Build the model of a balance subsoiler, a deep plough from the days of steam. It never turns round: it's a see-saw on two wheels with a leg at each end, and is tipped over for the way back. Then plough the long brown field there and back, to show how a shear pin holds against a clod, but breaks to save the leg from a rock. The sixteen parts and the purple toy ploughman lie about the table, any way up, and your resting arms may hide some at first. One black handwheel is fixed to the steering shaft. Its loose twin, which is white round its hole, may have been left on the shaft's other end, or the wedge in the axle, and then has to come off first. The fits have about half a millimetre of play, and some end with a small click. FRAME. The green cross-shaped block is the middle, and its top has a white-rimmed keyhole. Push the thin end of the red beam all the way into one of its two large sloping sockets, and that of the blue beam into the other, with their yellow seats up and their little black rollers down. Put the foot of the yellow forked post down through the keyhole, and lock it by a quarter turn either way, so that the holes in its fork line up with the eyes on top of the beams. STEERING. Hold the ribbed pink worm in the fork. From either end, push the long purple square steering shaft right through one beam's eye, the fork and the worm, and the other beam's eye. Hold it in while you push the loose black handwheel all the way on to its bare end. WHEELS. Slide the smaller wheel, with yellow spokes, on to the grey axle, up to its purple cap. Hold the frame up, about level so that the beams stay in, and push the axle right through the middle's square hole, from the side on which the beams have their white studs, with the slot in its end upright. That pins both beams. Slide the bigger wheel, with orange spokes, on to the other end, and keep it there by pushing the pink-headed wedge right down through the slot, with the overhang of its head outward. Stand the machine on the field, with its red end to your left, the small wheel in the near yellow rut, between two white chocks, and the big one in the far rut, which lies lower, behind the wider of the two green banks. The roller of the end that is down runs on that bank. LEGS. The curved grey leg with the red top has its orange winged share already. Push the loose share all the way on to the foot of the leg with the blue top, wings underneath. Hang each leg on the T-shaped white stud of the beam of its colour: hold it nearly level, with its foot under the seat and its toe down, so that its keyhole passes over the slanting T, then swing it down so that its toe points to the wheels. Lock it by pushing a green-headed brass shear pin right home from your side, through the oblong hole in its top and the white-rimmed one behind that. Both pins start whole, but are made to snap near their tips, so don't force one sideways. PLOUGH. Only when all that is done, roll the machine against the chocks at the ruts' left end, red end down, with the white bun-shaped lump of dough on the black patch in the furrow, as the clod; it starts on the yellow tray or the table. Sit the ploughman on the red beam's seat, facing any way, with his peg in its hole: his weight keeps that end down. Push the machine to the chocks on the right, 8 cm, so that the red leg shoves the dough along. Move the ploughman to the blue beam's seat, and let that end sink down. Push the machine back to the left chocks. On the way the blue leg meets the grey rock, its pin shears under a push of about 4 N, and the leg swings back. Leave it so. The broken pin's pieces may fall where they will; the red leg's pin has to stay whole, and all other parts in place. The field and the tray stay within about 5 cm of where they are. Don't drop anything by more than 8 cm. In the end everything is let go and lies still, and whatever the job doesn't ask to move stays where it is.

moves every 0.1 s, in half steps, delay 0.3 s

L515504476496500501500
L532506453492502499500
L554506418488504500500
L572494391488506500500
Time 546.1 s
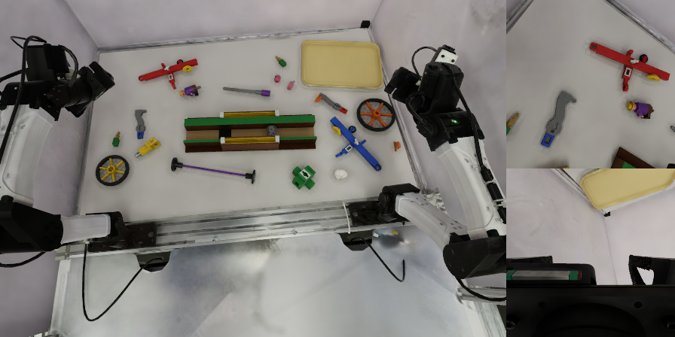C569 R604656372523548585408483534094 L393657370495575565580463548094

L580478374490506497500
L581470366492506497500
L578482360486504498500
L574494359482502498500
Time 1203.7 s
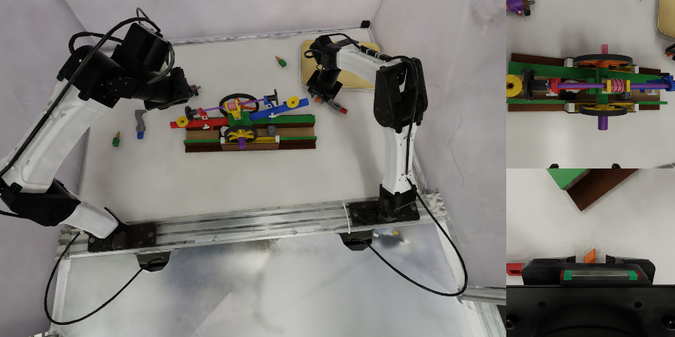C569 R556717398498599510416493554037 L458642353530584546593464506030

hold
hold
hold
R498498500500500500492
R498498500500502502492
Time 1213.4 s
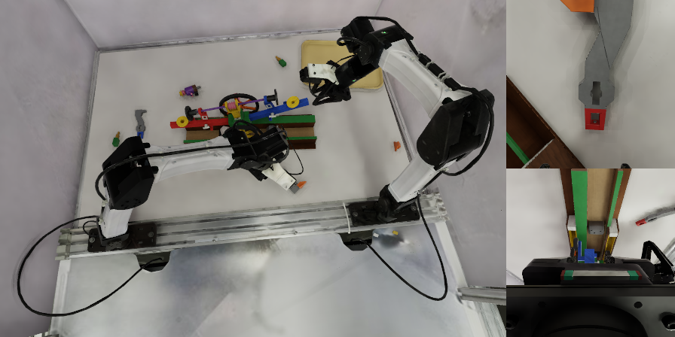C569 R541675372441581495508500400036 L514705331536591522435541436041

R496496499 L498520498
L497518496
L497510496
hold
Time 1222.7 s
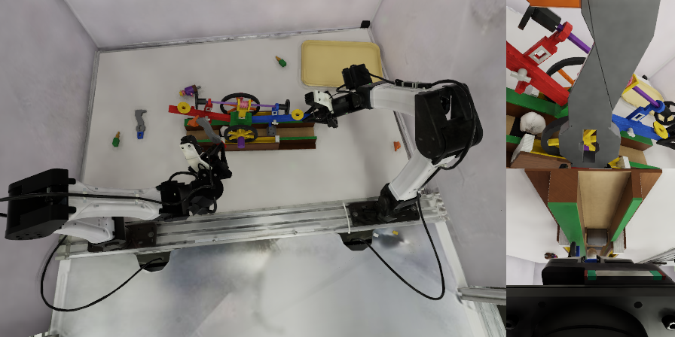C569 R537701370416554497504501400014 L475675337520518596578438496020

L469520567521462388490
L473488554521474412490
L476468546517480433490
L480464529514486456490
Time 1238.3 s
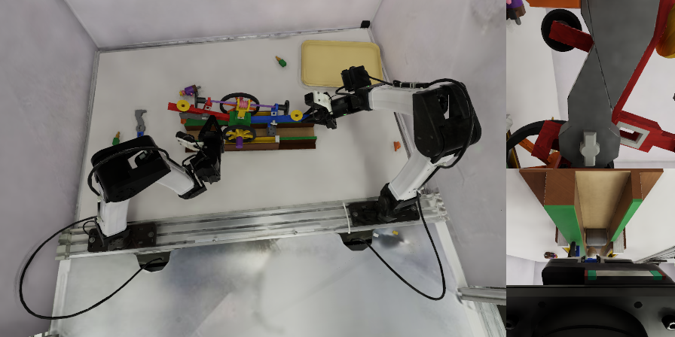C569 R536701370415552496504500400013 L466688366498500600501400501020

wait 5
L502496502503500506490
L502498502504500512490
L502494502504500503490
L503492504503500492490
L502492502504500481490
L500490502503500477490
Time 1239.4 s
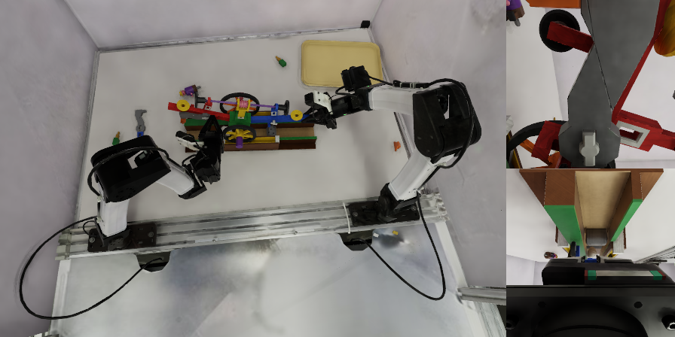C569 R536701370415552496504500400013 L466688366498501600504400501020

L500490502504500473490
L500488502504500471490
L500488502503500475490
L500490502503500479490
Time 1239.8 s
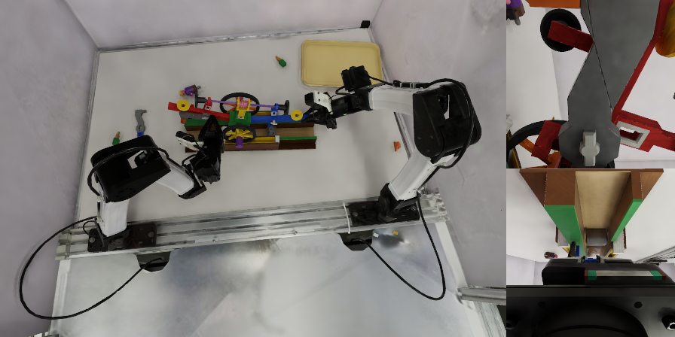C569 R536701370415552497504500400013 L466688366498501600501400501020

L500490502504500483490
L500490502504500483490
L498490502504500483490
L498490502504500483490
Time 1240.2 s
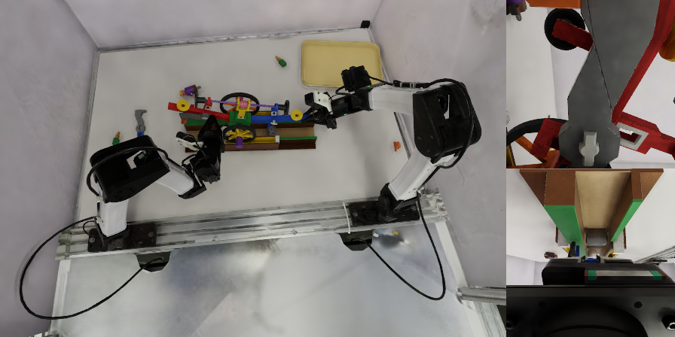C569 R536701370415552496504500400013 L466688366498501600497400501020

L500500500500500500490
hold
hold
hold
L500500500501502506490
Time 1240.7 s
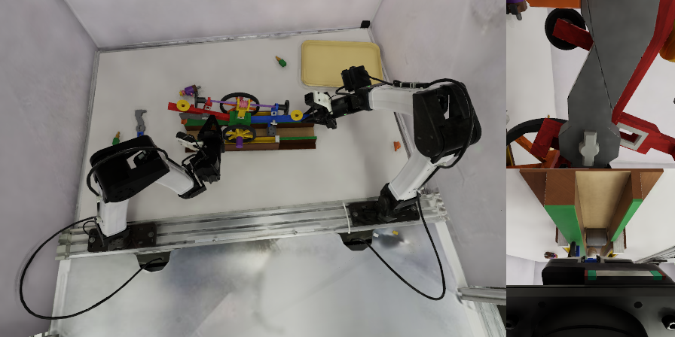C569 R536701370415552497504500400013 L466688366498501600496400501020

L502502500502502512490
L500502500502504514490
L502502500500506516490
L500502500501508510490
L500502500501508504490
L500502500499508506490
L500502500499506510490
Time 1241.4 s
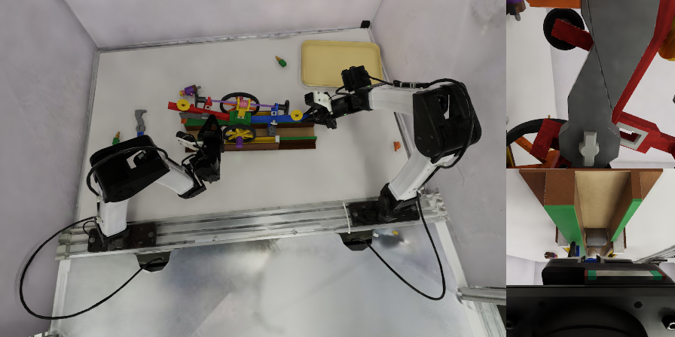C569 R536701370415552496504500400013 L466688366499500600497400500020

L500502500499504510490
L502502498499504510490
L502502498499504510490
L500502498499504510490
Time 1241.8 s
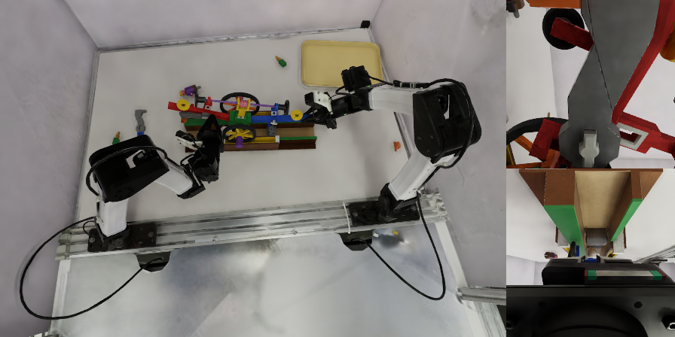C569 R536701370415552496504500400013 L466688366501500600497400500020

L500502498499504506490
L500500498500504502490
L500500498499502494490
L500498498500502488490
L498496498500500482490
L498496498499500476490
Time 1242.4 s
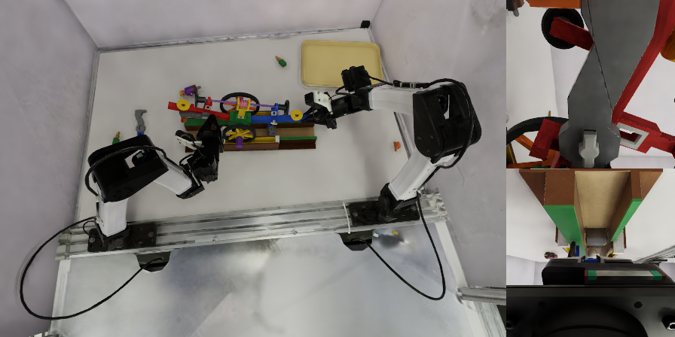C569 R536701370415552496504500400013 L466688366502501600498400501020

L498494498501500474490
L496494499500500472490
L496494497500500470490
L495492495500500468490
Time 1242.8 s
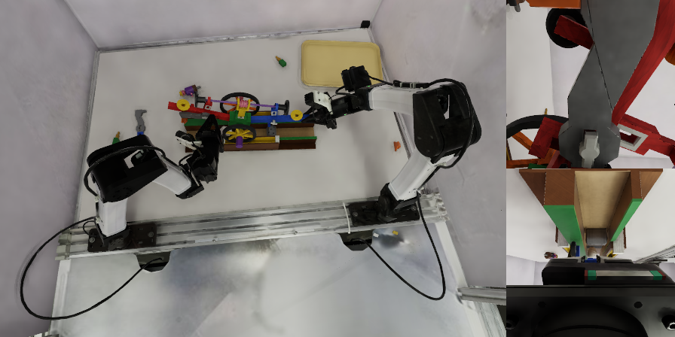C569 R536701370415552496504500400013 L466687366502501600491400501020

L493492495499498466490
L493492493499498464490
L493492493499496464490
L493492493499496466490
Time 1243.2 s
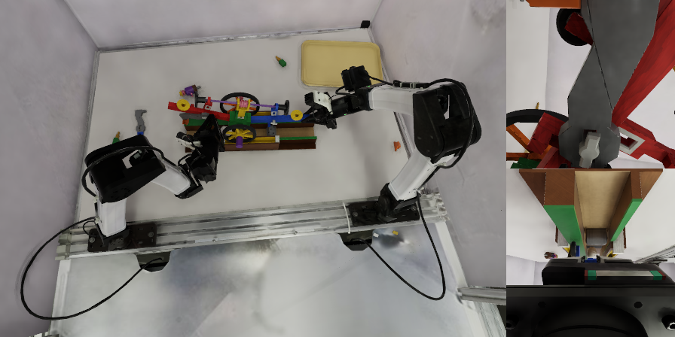C569 R536701370415552496504500400013 L466687366503500600479402501020

L493494495501498474490
L495496495500498482490
L495498495500498488490
L495496495501496492490
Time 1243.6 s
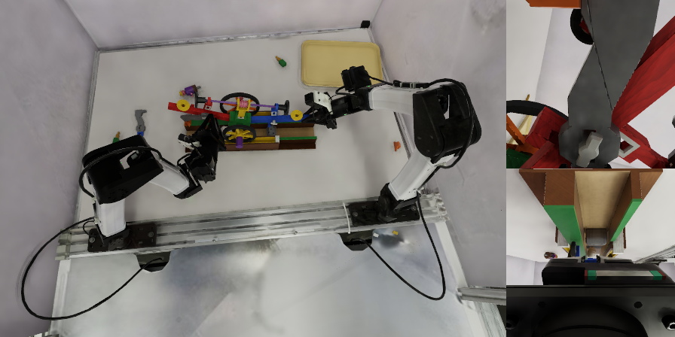C569 R536701370415552496504500400013 L466686366504501600466406502020

L495498495501496494490
L495498495
L495498495
L495498495
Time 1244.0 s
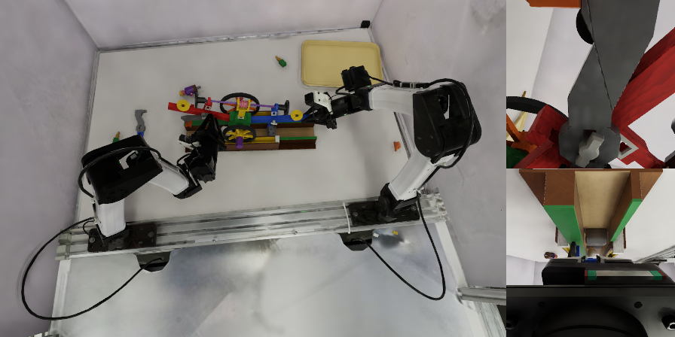C569 R536701370415552496504500400013 L466686366504501600462408502020

L495498495
L495498495
L496498497
L496498497
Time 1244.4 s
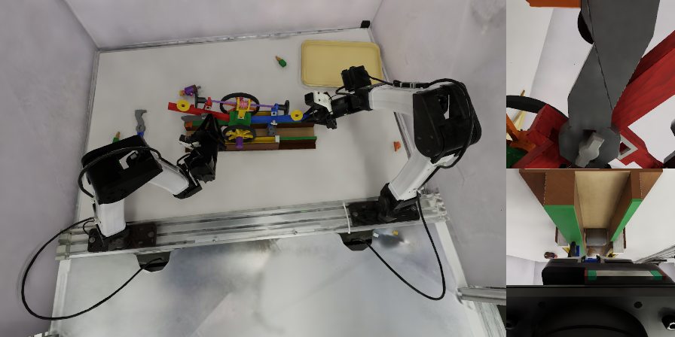C569 R536701370415552496504500400013 L466686366504500600460408502020

L496498499
hold
hold
hold
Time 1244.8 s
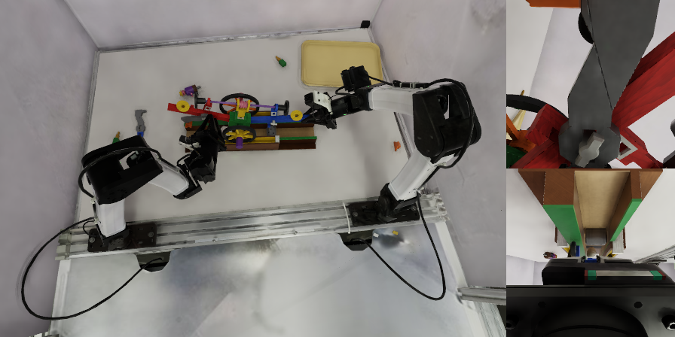C569 R536701369415552496504500400013 L465686365503500600460409501020

L496498501500498500514
L496496501500500500506
L494492501500500500511
L502492502
L500490502500504502510
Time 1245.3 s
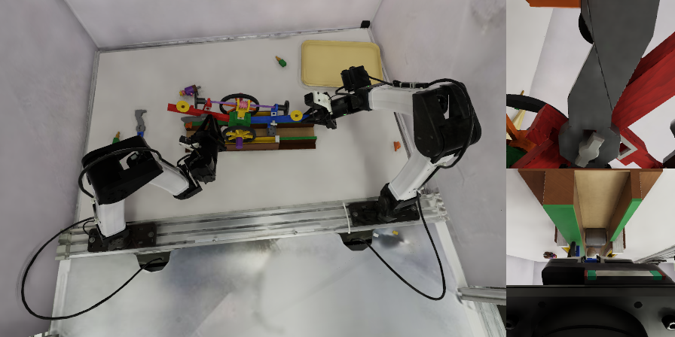C569 R536701369415552496505500400014 L465685365502500600459409501024

L502494502498504502507
L502500502497504504512
L504502503497506506508
L506506503495508509512
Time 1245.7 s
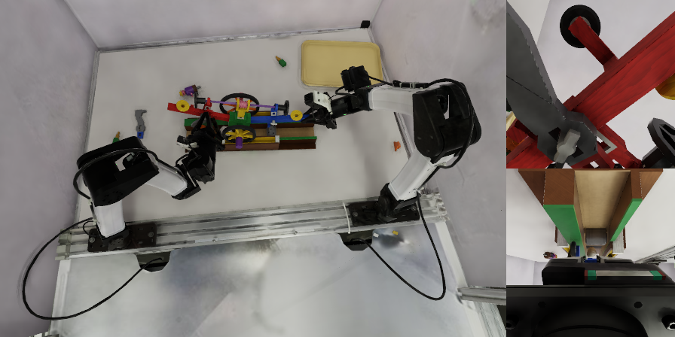C569 R536701370415552496504500400013 L463682365500498600457410498037

L510510503495510509508
L514514498493510511505
L516518496493510511500
L516520484493510511500
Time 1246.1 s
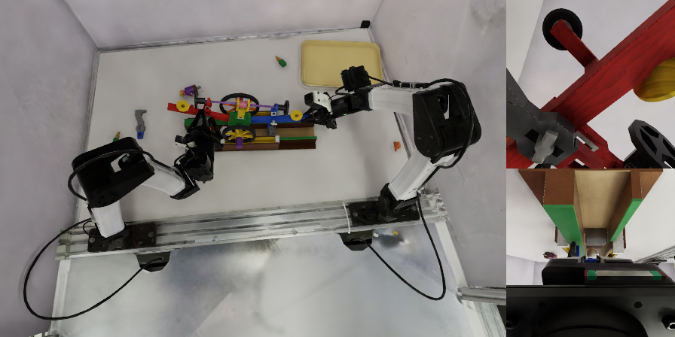C569 R536701370415552496504500400014 L462680364497497600455411496048

L519520473493512511500
L519518473493512511500
L525514472495514509500
L527512476495514509500
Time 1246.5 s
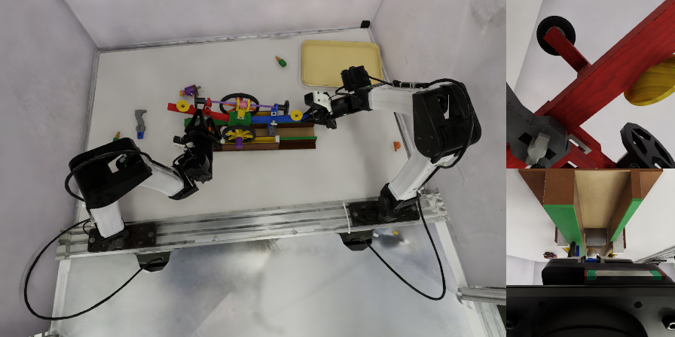C569 R536701370415552496504500400014 L460680363495498600456410496051

L527514476495514509500
L527514476497514508500
L527514478497514508500
L525512478497514506500
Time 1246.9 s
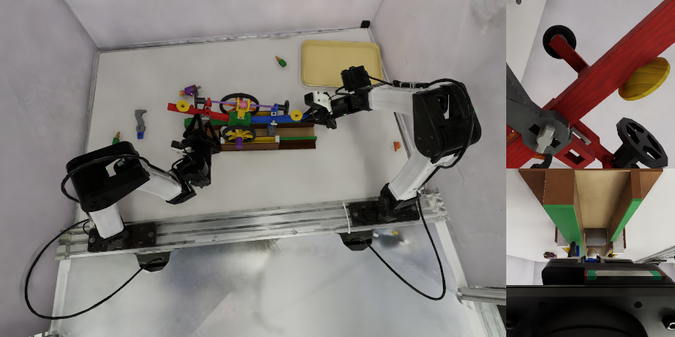C569 R536701370415552496504500400014 L459680360495498600457410496051

L526510484497514506500
L527510490497514506500
L527508494497514506500
L528510496497514506500
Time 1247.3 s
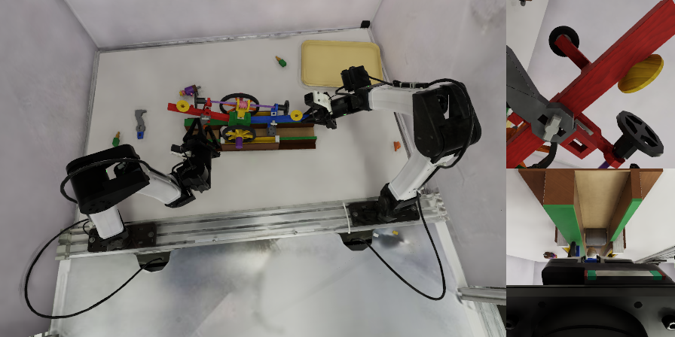C569 R536701370415552496504500400014 L459681357495499600457410497051

L530512496497516506500
L530512496497516506500
L528512496497514506500
L524512499497512506500
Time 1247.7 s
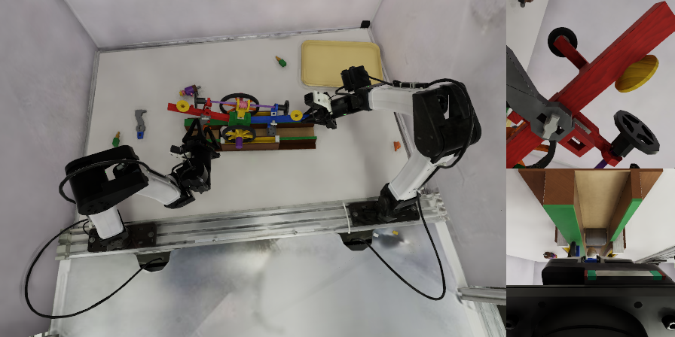C569 R536701370415552496504500400014 L459681357495499600457410496051

L518510500497510506500
L510508501499506504500
L506506501
hold
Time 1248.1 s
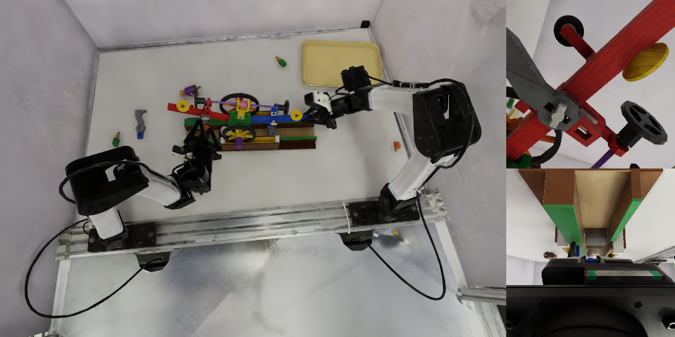C569 R536701370415552496504500400014 L462681356499499600458409499051

hold
hold
hold
hold
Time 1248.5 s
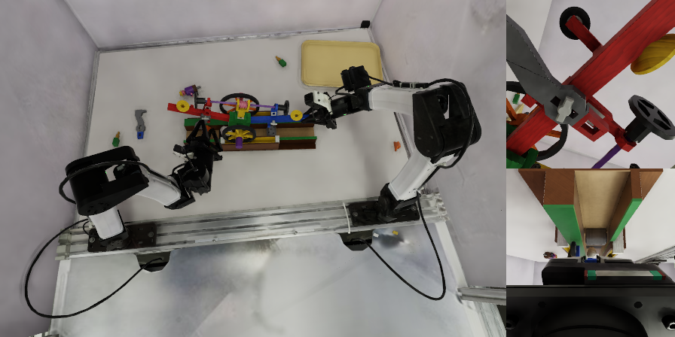C569 R536701370415552496504500400014 L463682356502500600459409501051

hold
hold
L498496502
L498494502
L498496502
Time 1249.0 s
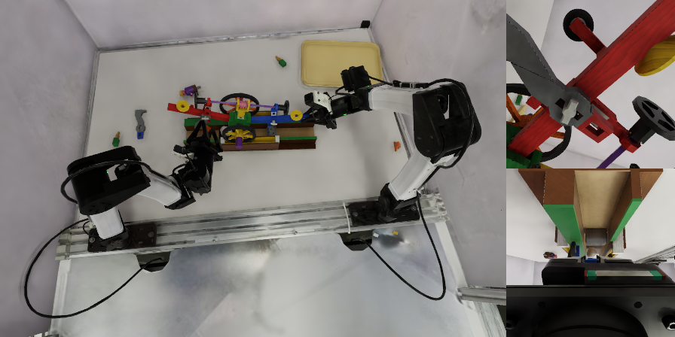C569 R536701370415552496504500400014 L463683356502500600460408501051

L498496500
L500496500
hold
hold
hold
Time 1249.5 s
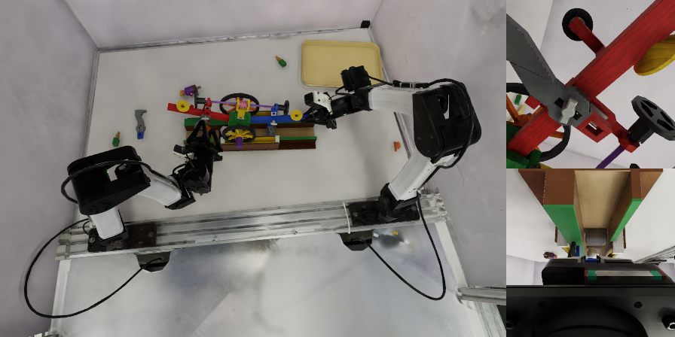C569 R536701370415552496504500400014 L463682356502500600460408501051

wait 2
L493500495497500510500
L488502489495502521500
L458488491490502548500
L429472495487500570500
L382466494479502600494
L354476497472502621494
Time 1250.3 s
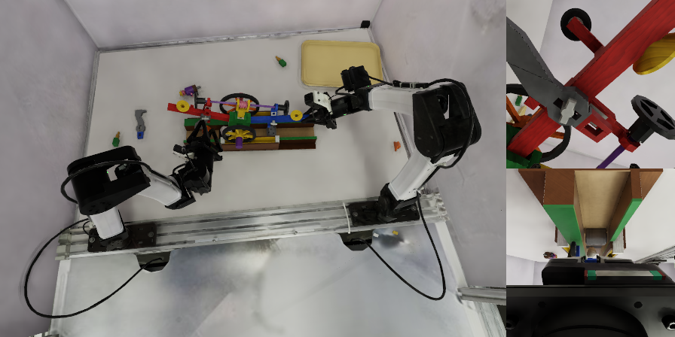C569 R536701370415552496504500400014 L462682356502501600465406501051

L340524493460508641492
L341568491448514652500
L350618496434522658493
L355644499424528655495
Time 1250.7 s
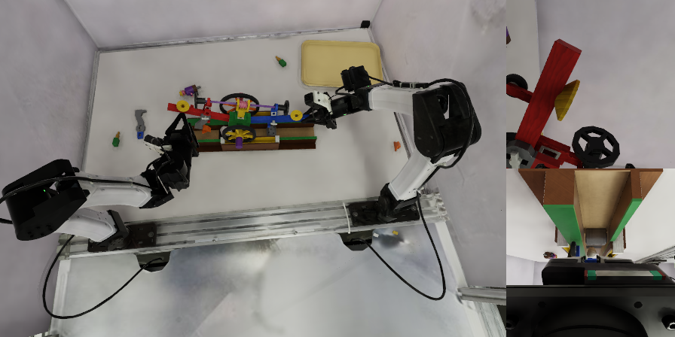C569 R536701370415552496504500400014 L442669356496504600502400505045

L360650509418540642500
L367646514414548629500
L369638501418560608500
L377630486421570591500
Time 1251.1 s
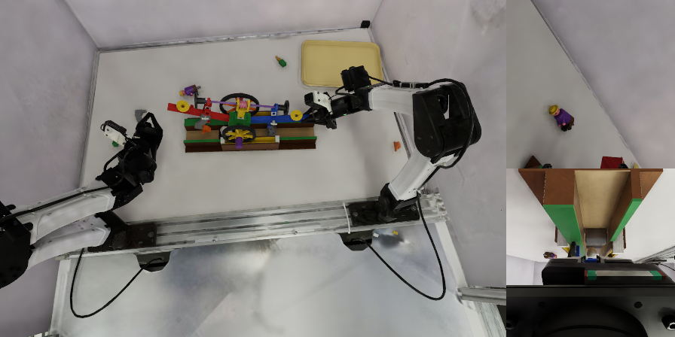C569 R536701370415552496504500400014 L419677358488523597556421526038

L389606468435578571500
L401586457449582555500
L436562456467576539500
L464546460482570529500
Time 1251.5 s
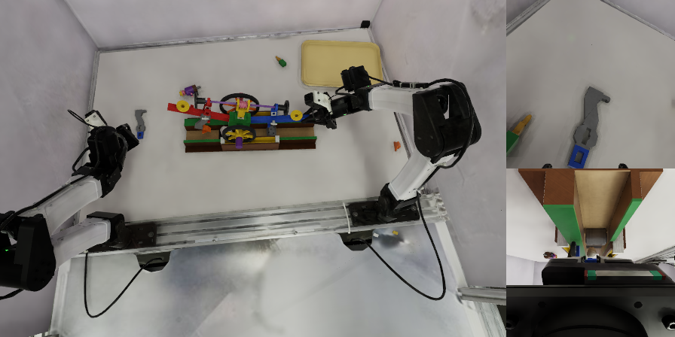C569 R536701370415552496504500400014 L388699358480556580590479537038

L500532482494556517500
L516528498499544510500
L521522503503528504500
L517510504504518499500
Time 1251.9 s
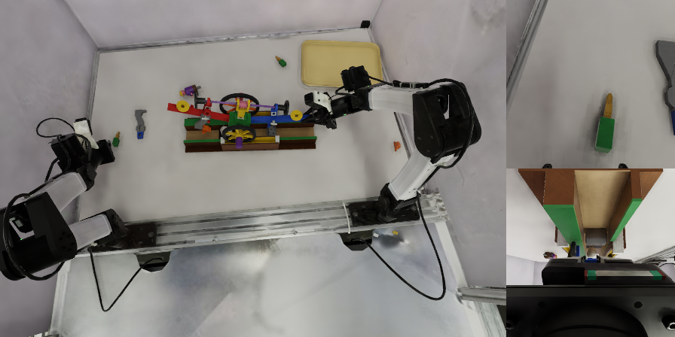C569 R536701370415552496504500400014 L375707352488566574598498518038

L510498503508510499500
L510498499506506497500
L508500497505504495500
L507502495503502496500
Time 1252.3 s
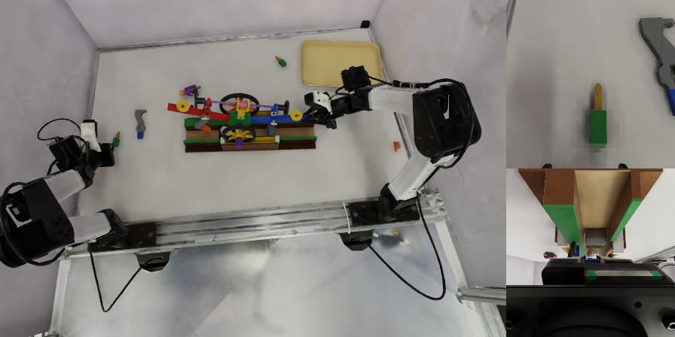C569 R536701370415552496504500400014 L376710352495567574600502504038

L507504495
L505504495
L504500497
hold
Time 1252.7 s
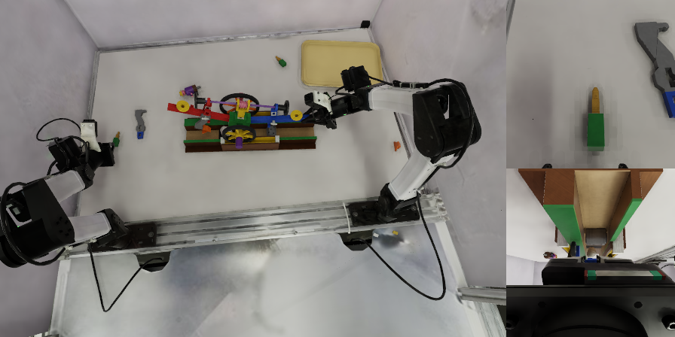C569 R536701370415552496504500400014 L377710352497566575600502503038

hold
hold
L501514504500498500493
L503528506500498498493
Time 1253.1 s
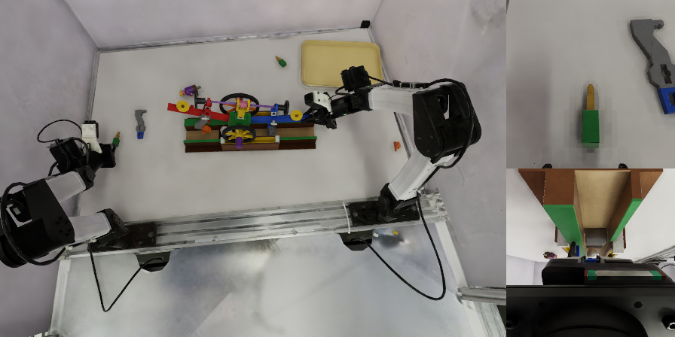C569 R536701370415552496504500400014 L377710352498566575600501502038

L499524520502498500495
L492512531504496501500
L489500542506498503500
L490498546509498505500
L490502548507498505500
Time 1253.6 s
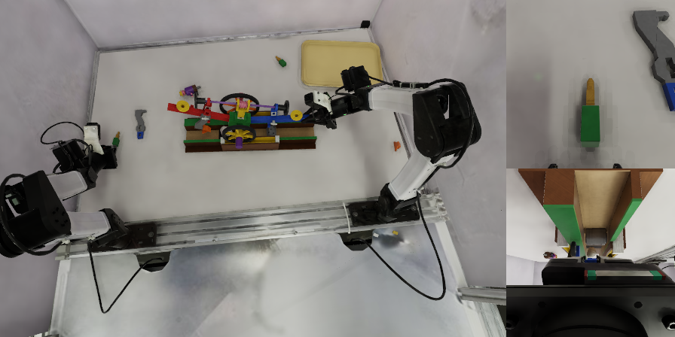C569 R536701370415552496504500400014 L377714352498566575600499502031

L492502547507498505500
L490498546507496505500
L490496544507496505500
L489494536505496505500
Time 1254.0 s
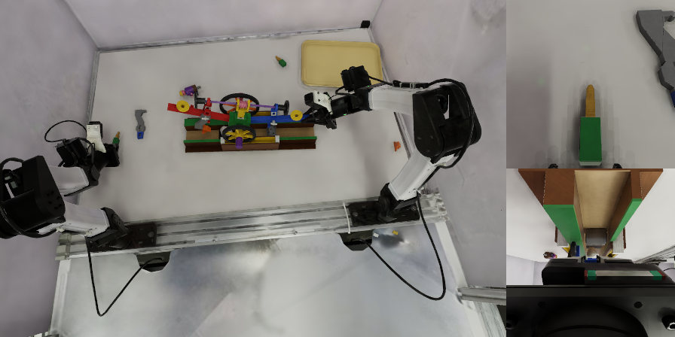C569 R536701370415552496504500400014 L377717356499566575600499502031

L492494531505498505500
L492496519503498504492
L496500513501500504492
L497504504498500502484
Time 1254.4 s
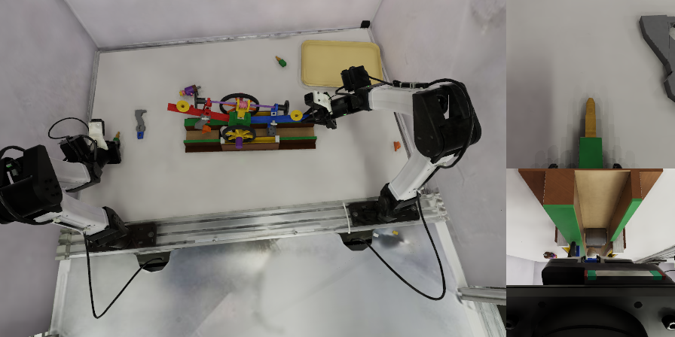C569 R536701370415552496504500400014 L377718359499565576600500502031

L498508500498500502485
L500510498496500501487
L502510498496502501490
L502510498496502501495
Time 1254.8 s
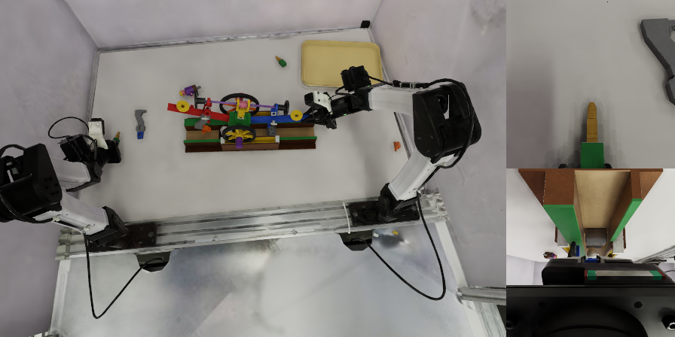C569 R536701370415552496504500400014 L377718359498564577600500502017

L502510498496502501495
L502510498496502501495
L504510497
L502510498
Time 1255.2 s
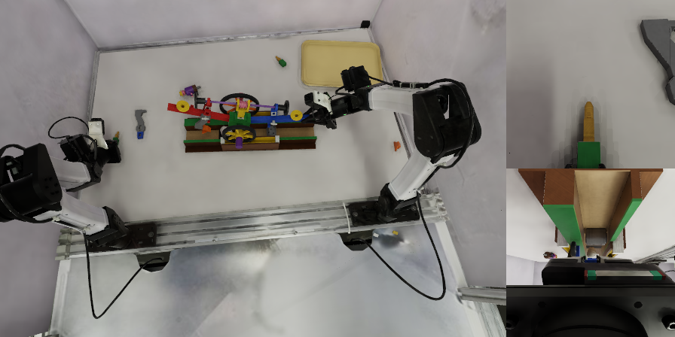C569 R536701370415552496504500400014 L377718359498564577600500502013

L502508498
L502508498
L502508498
L502508498
L502508498
L501508496
